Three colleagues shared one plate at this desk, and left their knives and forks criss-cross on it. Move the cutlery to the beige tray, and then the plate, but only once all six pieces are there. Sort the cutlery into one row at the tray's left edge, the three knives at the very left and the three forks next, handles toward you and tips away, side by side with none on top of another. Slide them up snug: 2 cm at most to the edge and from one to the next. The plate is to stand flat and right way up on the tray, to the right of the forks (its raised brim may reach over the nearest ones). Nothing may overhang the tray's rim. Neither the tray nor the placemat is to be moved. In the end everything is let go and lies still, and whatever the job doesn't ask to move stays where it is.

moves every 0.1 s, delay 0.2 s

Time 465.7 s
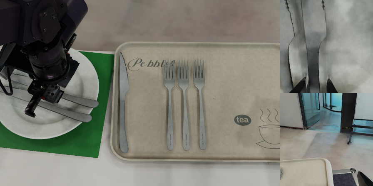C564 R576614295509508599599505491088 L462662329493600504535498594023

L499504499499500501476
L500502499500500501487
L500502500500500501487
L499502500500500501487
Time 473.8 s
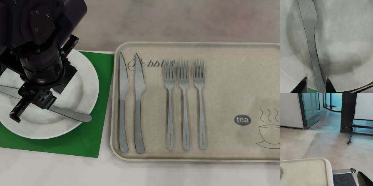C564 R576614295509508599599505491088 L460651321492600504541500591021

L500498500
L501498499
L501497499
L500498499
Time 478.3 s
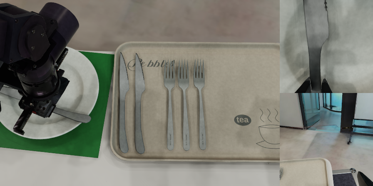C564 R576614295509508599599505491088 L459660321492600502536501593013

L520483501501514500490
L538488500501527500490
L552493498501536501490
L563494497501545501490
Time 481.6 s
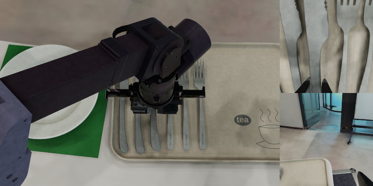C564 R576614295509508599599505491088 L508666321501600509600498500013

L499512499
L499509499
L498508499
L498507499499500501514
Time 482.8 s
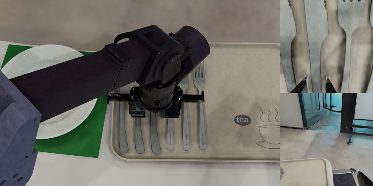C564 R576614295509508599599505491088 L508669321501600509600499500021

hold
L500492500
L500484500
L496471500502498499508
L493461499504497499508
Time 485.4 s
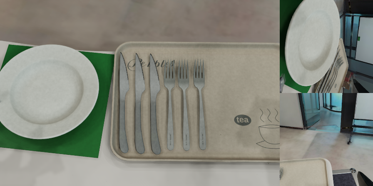C564 R576614295509508599599505491088 L440647310550548572526412540079

hold
hold
hold
hold
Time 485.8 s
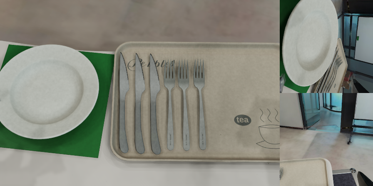C564 R576614295509508599599505491088 L440646310551547572526412539079

L500504499
L499508499
L499513501
L499516504
L503512509
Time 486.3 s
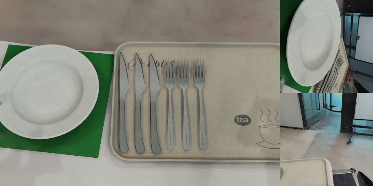C564 R576614295509508599599505491088 L440649309551548572526412540079

L508507514
L510506518
L510507518
L507505515
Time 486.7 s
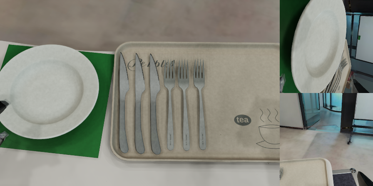C564 R576614295509508599599505491088 L442654313552547571527412539079

L504503512
L501502507
L499501503
L499500501500498500460
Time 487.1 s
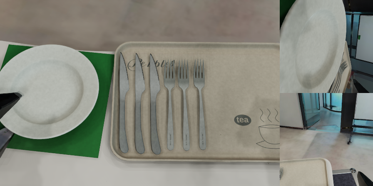C564 R576614295509508599599505491088 L446656318552547571527412538079

L499500501500498500460
L498499502501499500460
L499498503502499500460
L500497503502500500466
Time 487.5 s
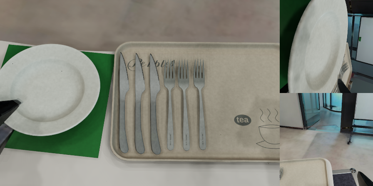C564 R576614295509508599599505491088 L445657317551548572526412540034

L500497502501500500483
L500498501501500500493
L500498501501500500493
L500498501501500500493
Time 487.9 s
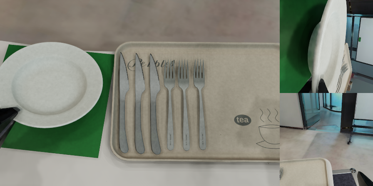C564 R576614295509508599599505491088 L445657318550548572526412540007

L500498501
L500498501
L500498501
L500498501
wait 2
L501495501502500498493
L501491501504500497493
L501483501508501495493
L502477502510501493493
L509477502510502493493
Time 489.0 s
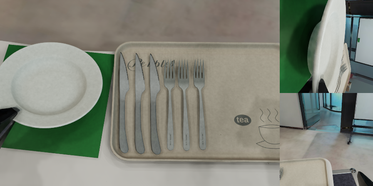C564 R576614295509508599599505491088 L445655317550545574524411538007

L516480500509502494493
L527488499506501496493
L536492499503500497493
L546494499502498498493
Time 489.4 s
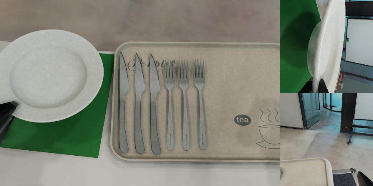C564 R576614295509508599599505491088 L449650317553536577519407530007

L551494499503496499493
L559493500503494498493
L563492501503493498493
L567493501502492498493
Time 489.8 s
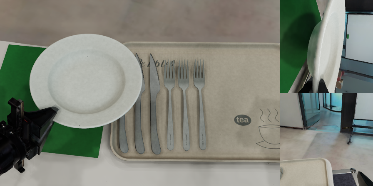C564 R576614295509508599599505491088 L467650315553536577520407531007

L568496499501492498493
L568498499501492499493
L567497500501491499493
L565496500501491499493
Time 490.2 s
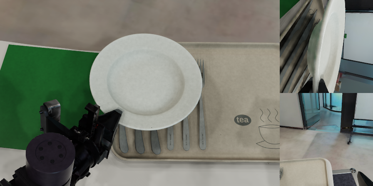C564 R576614295509508599599505491088 L500650313550535579518406530007

L563496500501491499493
L557497500501491499493
L551497500501491500493
L541496502501492500493
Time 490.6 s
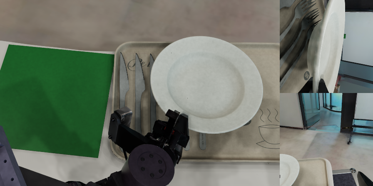C564 R576614295509508599599505491088 L525650312547534581516406530007

L534495503501492500493
L522495504502492500493
L512495504502493500493
L502494505502494499493
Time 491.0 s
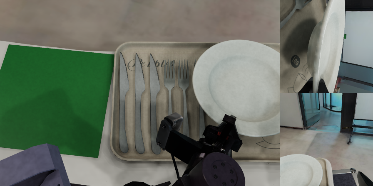C564 R576614295509508599599505491088 L544650311544535583516406532007

L497493507502494499493
L496492507503494499493
L496492507503495499493
L496492506503495498493
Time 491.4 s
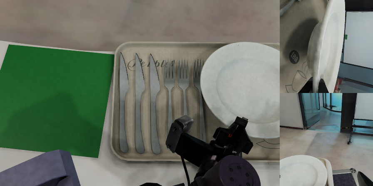C564 R576614295509508599599505491088 L545651310543536583516407532007

L497491506503495498493
L498492505502496499493
L499495503
L500498501
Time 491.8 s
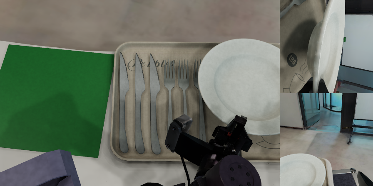C564 R576614295509508599599505491088 L545650312540534585514406531007

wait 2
L499501500499500500493
L499504500497500501493
L500508500495500503493
L500511500492500504493
L501513499492501503493
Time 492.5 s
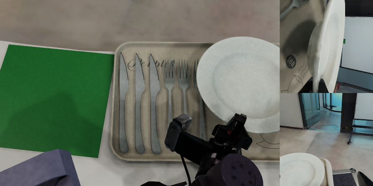C564 R576614295509508599599505491088 L544651312538537585516407533007

L501515498492501503493
L501512499494501502493
L501512499496501502493
L500510499497501502493
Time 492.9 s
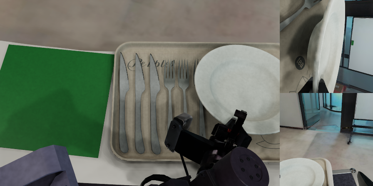C564 R576614295509508599599505491088 L545654312537544582518410541007

L500508498
L500505499
L500505499
L500504499499501500540
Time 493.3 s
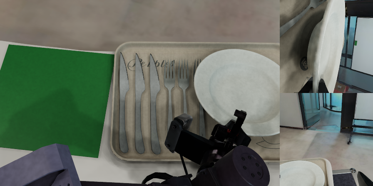C564 R576614295509508599599505491088 L544656312537546581519411542007

L500504499499501500540
L499508497498501502540
L496512496497501504540
L497511496498501504527
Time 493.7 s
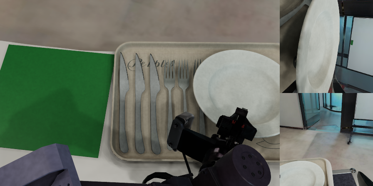C564 R576614295509508599599505491088 L545654313538544582516410541050

L498509497498501503512
L499507497
L499507497
L499505498
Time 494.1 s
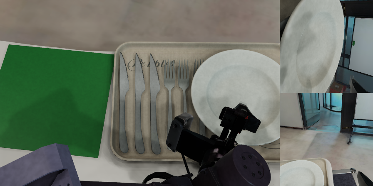C564 R576614295509508599599505491088 L545655313537545581517411542076

L500504498
L500504499
L500503499
hold
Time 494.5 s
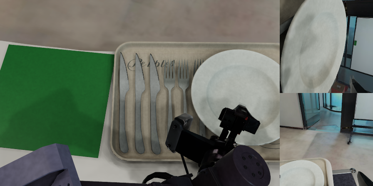C564 R576614295509508599599505491088 L545656312537546581518411542076

hold
L497496493
L494493487
L489485480
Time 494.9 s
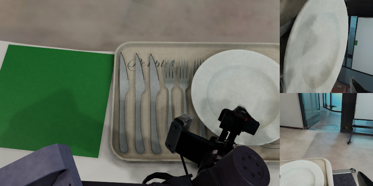C564 R576614295509508599599505491088 L544657311537547580519412543076

L486478478
L475469482495494501500
L465464485490490504500
L449455487484485507500
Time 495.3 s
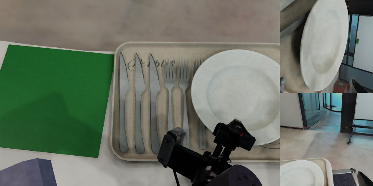C564 R576614295509508599599505491088 L539651302537550579520413546076

L439454485480482509500
L436454484478482509500
L437456483477482507500
L449469486481486506500
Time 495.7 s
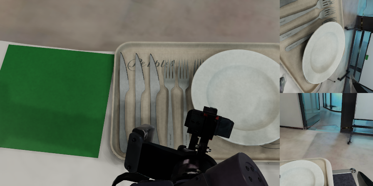C564 R576614295509508599599505491088 L521630296518568571515427567076

L461478489486490505500
L479491493493495503500
L490497497497498501500
L497499499
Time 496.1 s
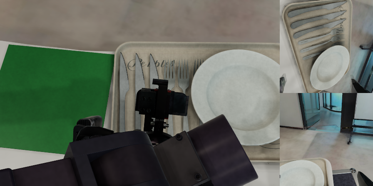C564 R576614295509508599599505491088 L507620293505581558507441581076

L498499499
L498499500
L497499500
L498499501
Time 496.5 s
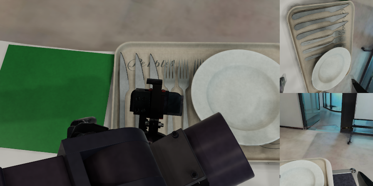C564 R576614295509508599599505491088 L507620293505581558507442581076

hold
hold
hold
hold
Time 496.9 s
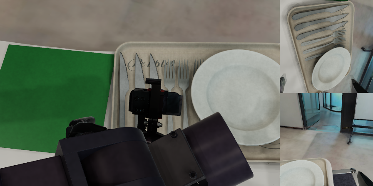C564 R576614295509508599599505491088 L506620292505581558507442581076

hold
hold
hold
hold
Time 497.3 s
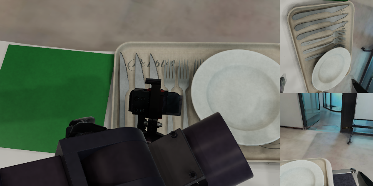C564 R576614295509508599599505491088 L506620292505581558507442581076

hold
hold
hold
hold
